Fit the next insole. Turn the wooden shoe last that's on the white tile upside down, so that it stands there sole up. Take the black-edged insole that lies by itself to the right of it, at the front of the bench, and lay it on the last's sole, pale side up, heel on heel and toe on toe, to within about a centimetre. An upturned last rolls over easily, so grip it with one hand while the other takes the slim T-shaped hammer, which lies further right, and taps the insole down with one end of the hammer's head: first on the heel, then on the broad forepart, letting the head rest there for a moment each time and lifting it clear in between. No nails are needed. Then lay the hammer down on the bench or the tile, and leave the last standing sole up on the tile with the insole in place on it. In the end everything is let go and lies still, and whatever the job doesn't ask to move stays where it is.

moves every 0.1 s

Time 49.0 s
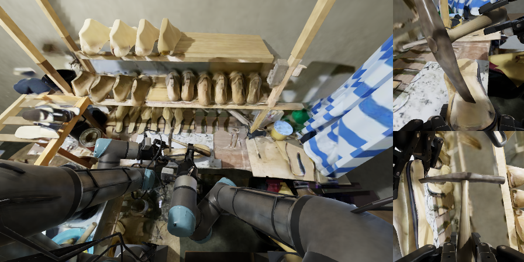C556 R493643327504536593520408535024 L471669329579559518520502402059

hold
hold
R504490502
R508479504
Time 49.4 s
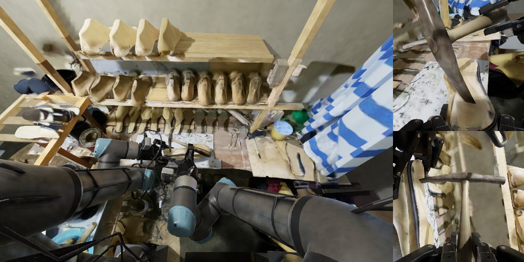C556 R493643327504536593520409535024 L471669329579559518520502402059

R512469506
R516460508
R514467506
R511476505
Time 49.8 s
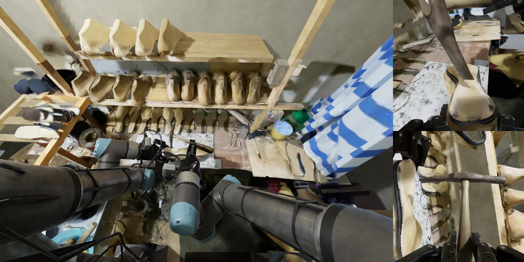C556 R496635328503537593520409535024 L471669329579559518520502402059

R507485503
R504491502
R503494502
R502496501
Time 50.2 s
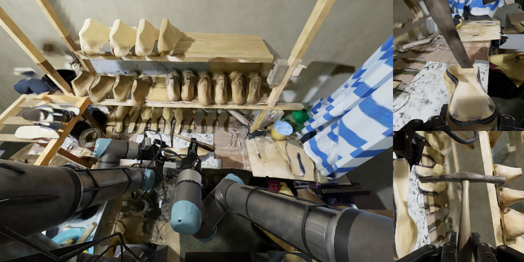C556 R496633328503537593520409535024 L471669329579559518520502402059

R502497501
R502497501
R502497501
R502497501
R502497501
R502497501
R502497501
R501498501
hold
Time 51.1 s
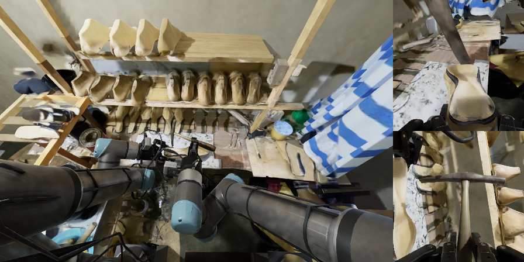C556 R497633328504536593520408535024 L471669329579559518520502402059

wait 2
R506506504
R523521512499500501490
R547539520
R570555525
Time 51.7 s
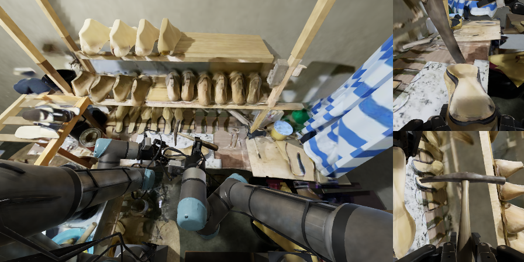C556 R502636331504536593521409535024 L471669329579559518520502402059

R585560523
R587555517
R573543510
R551528504
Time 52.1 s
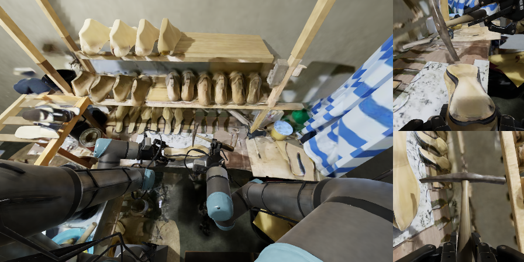C556 R522649336504537593521409535024 L471669329579559518520502402059

R530517501
R516509500
R507505499
R503503499
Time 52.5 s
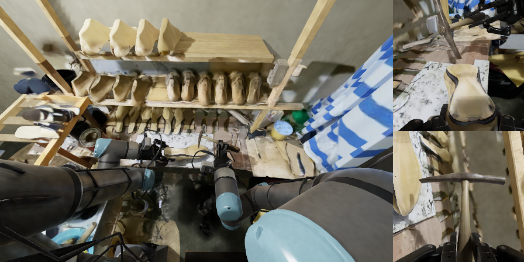C556 R527652336504537593521409535024 L471669329579559518520502402059

R501502499
R500502500
R500502500
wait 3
R499503499500499499490
R499504499
R498504499
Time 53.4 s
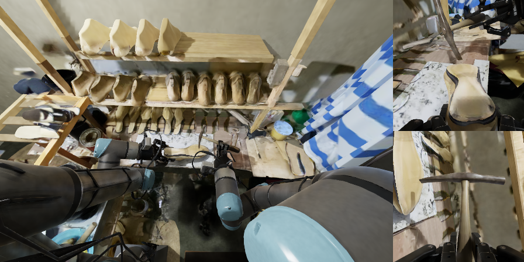C556 R528653336503537593520409536024 L471669329579559518520502402059

R498504499501499500490
R498504499
R498504499
R498504499
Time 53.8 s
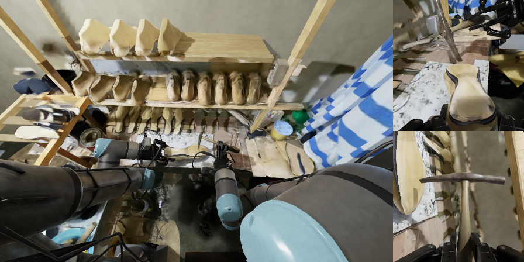C556 R527654336503536593520409535024 L471669329579559518520502402059

R498504499
R497503499
R497503499
R497503499
